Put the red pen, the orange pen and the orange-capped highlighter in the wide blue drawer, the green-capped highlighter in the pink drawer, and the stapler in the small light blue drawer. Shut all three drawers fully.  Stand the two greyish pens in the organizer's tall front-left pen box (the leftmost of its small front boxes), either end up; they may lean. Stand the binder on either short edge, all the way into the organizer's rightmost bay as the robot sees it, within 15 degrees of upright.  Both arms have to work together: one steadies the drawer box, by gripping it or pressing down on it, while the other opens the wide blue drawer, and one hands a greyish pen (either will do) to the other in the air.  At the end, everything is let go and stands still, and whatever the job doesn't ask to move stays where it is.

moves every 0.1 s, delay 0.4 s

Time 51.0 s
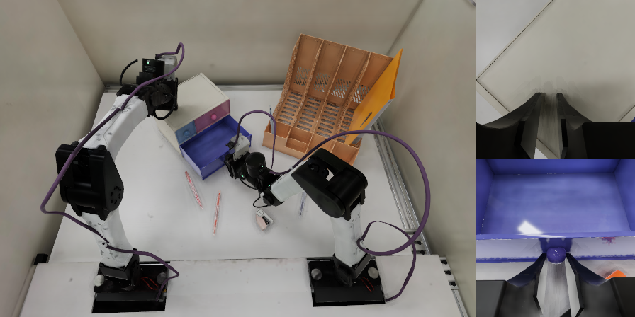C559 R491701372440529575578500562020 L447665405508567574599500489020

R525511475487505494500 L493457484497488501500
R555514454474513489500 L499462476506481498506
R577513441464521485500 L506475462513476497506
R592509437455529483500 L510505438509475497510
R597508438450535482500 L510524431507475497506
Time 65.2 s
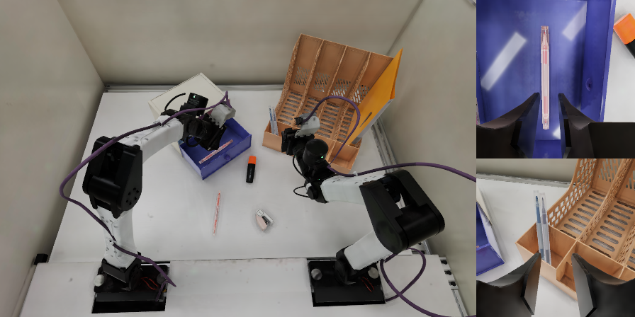C559 R544673380481511597598500520038 L483690383548579539566496425026

R535515463488500499505 L489518419496453501506
R528509477494503499500 L485519421496452501500
R515513486494502500500 L487517424498456501506
R504516491494500500500 L489516424499460501500
R498518492493498500500 L494520438499471502505
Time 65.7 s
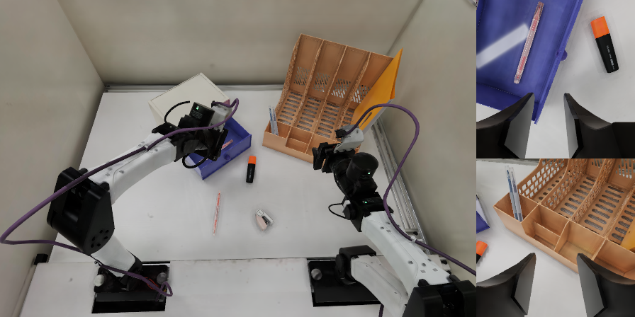C559 R567665360484521597599500517049 L483678362531578554588497453037

R497518493494498500500 L498525450500480502500
R498517494494499500500 L491528472500489505500
R498516494495499500500 L485529485500496509500
R498516494495499500500 L485519497501498509500
R498516494495499500500 L489511502503498507500
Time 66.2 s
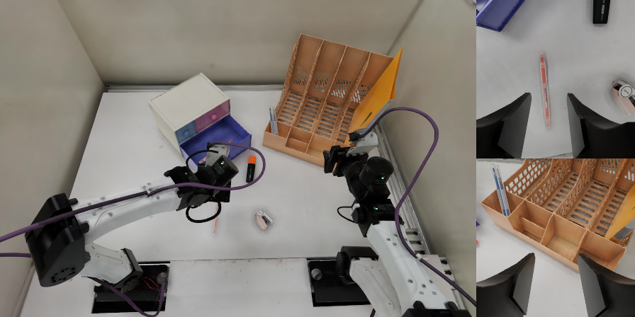C559 R573664357487521597599500513050 L487685331514581557599493486044

R498516494495499500500 L492504503504498505500
R498515494495499500500 L491503503504498505500
R498515494495499501500 L490503502503498506500
R498513495496499501500 L489502502503498506500
R498509496497499501500 L489502502503498506500
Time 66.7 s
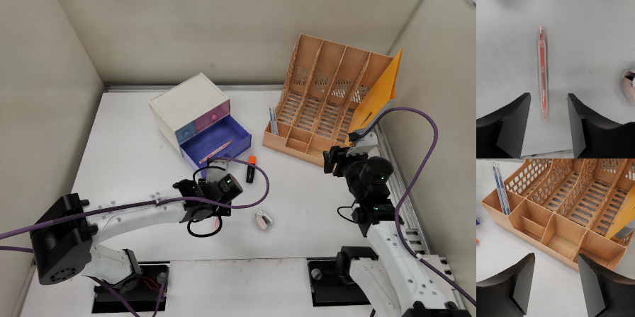C559 R573664357487522597599500513050 L486693325510583555599495490045

R499508497 L489502502503498506500
R499507497 L489502502503498506500
R499506497 L489502502503498506500
R500507497 L489502502503498506500
R500507497 L490502501503498506500
